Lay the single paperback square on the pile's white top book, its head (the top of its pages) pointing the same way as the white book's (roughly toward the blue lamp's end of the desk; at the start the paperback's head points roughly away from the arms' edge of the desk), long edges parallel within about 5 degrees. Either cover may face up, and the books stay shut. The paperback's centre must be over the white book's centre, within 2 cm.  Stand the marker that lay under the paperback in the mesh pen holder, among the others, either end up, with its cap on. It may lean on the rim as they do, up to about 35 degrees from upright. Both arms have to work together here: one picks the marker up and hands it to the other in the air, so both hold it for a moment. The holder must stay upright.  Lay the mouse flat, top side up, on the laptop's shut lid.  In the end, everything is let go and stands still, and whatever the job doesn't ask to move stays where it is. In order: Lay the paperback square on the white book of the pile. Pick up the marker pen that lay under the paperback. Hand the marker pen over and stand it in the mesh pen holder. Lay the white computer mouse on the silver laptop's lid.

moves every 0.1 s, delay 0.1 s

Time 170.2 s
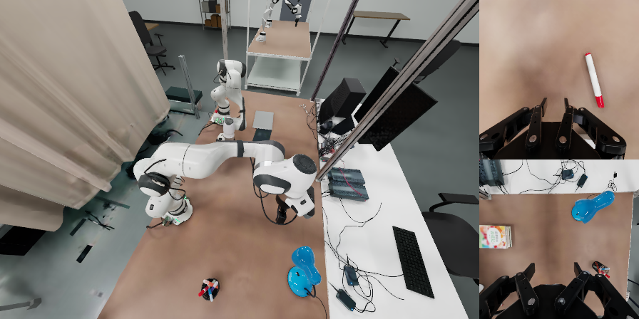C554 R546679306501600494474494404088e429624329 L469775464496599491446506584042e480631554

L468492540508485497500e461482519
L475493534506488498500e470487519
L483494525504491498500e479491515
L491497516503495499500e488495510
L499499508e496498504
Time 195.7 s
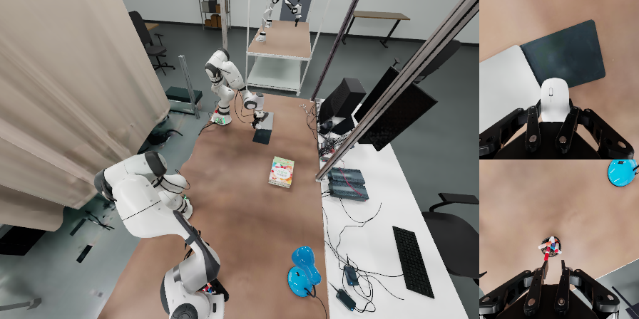C554 R466729224500600500575500434034e406620320 L543773555500600500446500416058e460625559

L525503524500495500490
L525504524500495500490
L525504524500495500490
L525505523500495500490
L524507523500495500490
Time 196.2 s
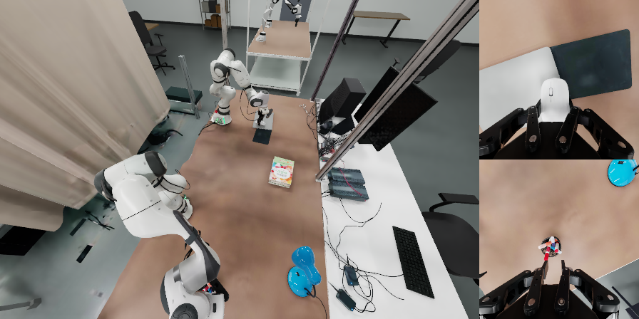C554 R466729224500600500575500434034e406620320 L556774568500600500454500411058e473626560

L524508524500495500490
L514506513500497500490
L512506510500497500490
L513507510500497499490
L516508516500497499490
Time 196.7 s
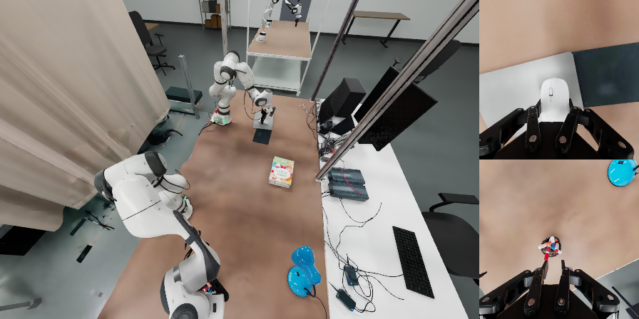C554 R466729224500600500575500434034e406620320 L564777577500600501461501408058e482629558

L510505508
L506506503499498500490
L506507504
L507508507500498500490
L506506505
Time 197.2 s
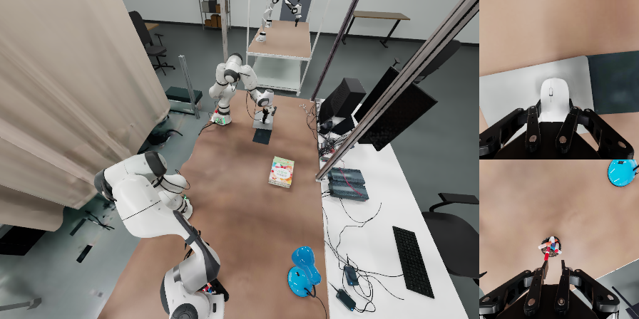C554 R466729224500600500575500434034e406620320 L568780581500600500464500407058e487632555

L505506503
L505506504500499500490
L505506504
L505505503500499500490
L503503501
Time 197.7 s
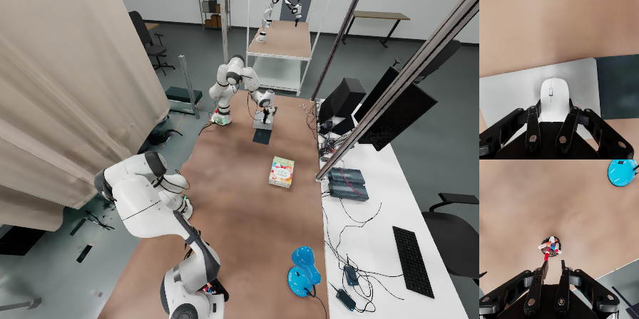C554 R466729224500600500575500434034e406620320 L570783583500600501466500406058e491634554

L502502500
hold
hold
hold
hold
hold
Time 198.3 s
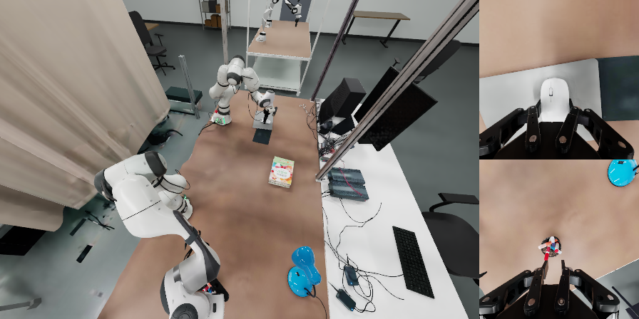C554 R466729224500600500575500434034e406620320 L570783583500600500466500406058e491635553

hold
hold
hold
L500499500500500500527
L500499500500500500527
L500493500500500500527
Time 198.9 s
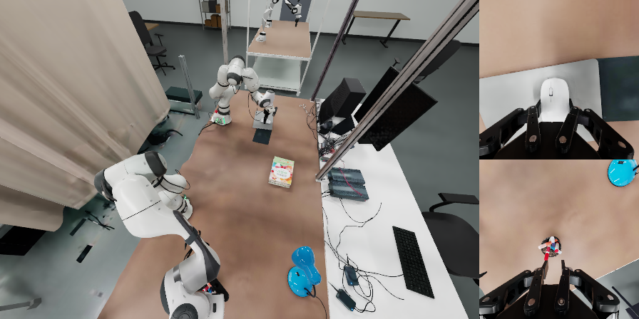C554 R466729224500600500575500434034e406620320 L570783583500600500466500406063e490634554

L500488500500499500521
L498471499500499501512
L497458499
L496454499
L495460500
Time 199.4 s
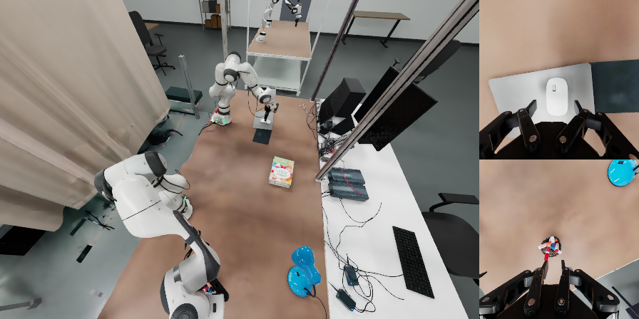C554 R466729224500600500575500434034e406620320 L571768583500600500466500406084e483630557

L495480501
L497494498
L497503500
L499501502
hold
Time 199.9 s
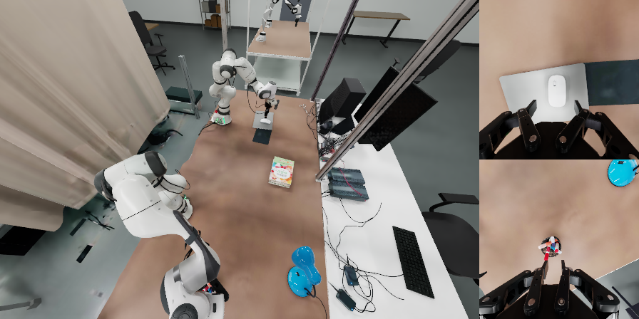C554 R466729224500600500575500434034e406620320 L570763583500600501467500406084e477626560

hold
hold
hold
hold
hold
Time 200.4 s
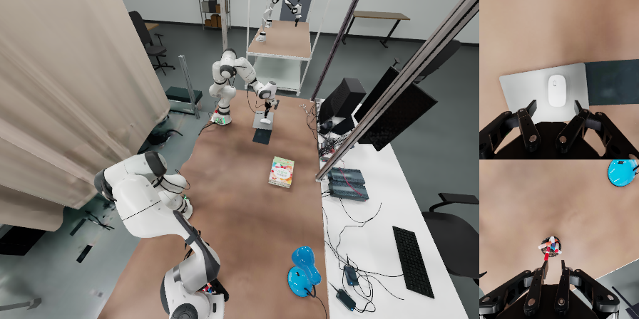C554 R466729224500600500575500434034e406620320 L570763583499600501467500406084e477626560

hold
hold
hold
hold
hold
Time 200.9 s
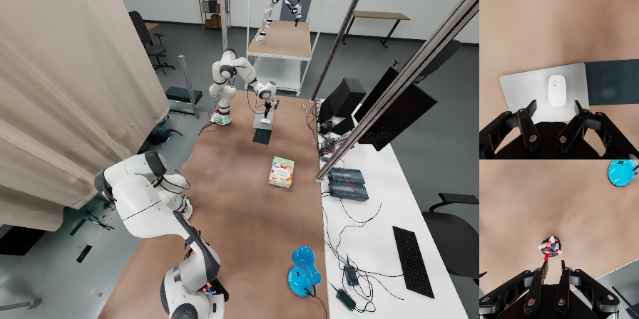C554 R466729224500600500575500434034e406620320 L570763583499600501467500406084e477626560

hold
hold
hold
hold
hold
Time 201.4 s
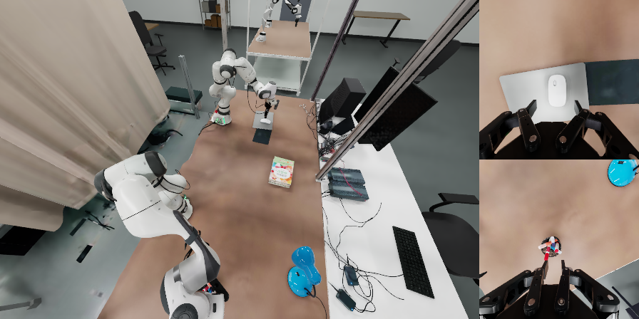C554 R466729224500600500575500434034e406620320 L570763583499600501467500406084e477626560

done
